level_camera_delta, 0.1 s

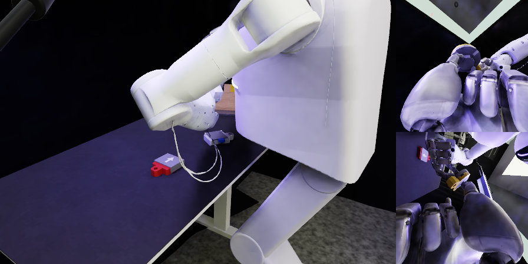R 60 160 1176, -22 36 -91, 85 -39 -36, 51, tips -50 -67 201, -47 -127 200, -21 -78 100, -1 -80 94, 19 -82 88. L 37 184 1073, 6 -94 33, 43 33 84, 36, tips -33 80 200, -33 129 201, -12 79 104, 7 80 96, 27 83 87. Camera 498, 0 40 92, 100 0 0

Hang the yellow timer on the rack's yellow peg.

R500500500500500500503t500500500i500500500m500500500l500500500 L493497498501499494493t500500500i500500500l500500500
